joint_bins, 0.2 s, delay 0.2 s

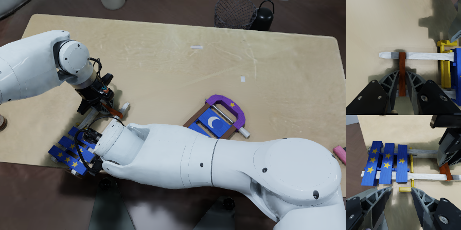R joints -16 -80 -17 -91 90 39 -21, 350 168 34, 18 45 -87, 93 -35 1, 43. L joints 7 -59 29 -53 -28 -9 -61, 492 200 14, -9 -24 -97, -94 35 0, 12. Camera 181 -62 745, 41 7 -91, 17 -99 0

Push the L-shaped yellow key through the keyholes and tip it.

128 128 128 128 128 128 128 143 128 128 128 128 128 128 128 0
